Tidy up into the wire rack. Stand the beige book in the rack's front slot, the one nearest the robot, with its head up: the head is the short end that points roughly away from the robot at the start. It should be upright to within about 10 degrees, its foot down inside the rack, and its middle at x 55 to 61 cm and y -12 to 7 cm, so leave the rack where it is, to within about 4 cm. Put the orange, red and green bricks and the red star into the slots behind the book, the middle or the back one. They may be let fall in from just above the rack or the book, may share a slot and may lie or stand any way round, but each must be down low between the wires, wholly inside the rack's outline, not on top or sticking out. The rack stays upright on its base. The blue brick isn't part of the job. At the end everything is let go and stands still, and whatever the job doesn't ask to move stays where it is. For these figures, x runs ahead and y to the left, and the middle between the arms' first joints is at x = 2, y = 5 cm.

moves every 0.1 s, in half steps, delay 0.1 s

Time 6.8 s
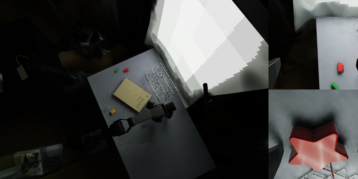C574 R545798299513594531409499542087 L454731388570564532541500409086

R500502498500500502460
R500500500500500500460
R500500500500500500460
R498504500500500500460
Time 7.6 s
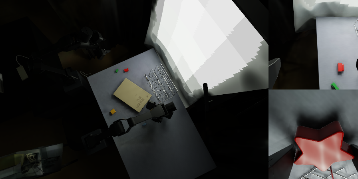C574 R544796298513594531409498542059 L454731388570564532541500409086

R486416472503504493490
R483408469503504493490
R483404469503506493490
R483406469501506496490
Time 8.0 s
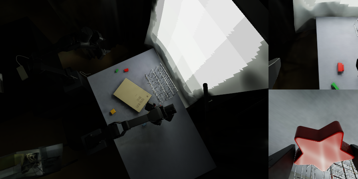C574 R542780293518593532411501545059 L454731388570564532541500409086

R485406470503506493490
R487424476503504493490
R490442482
R496468491
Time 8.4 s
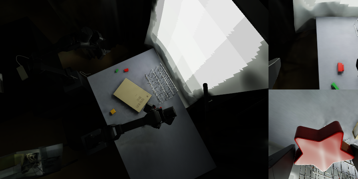C574 R540763287522592533413504548059 L454731388570564532541500409086

R498488498
hold
hold
hold
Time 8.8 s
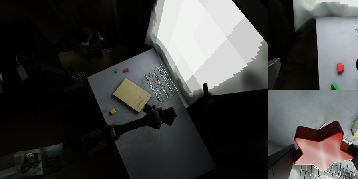C574 R540761286523592533413504549059 L454731388570564532541500409086

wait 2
R501498504499496496490
R504502507496490493490
R506502511493484487490
R507504513491480486490
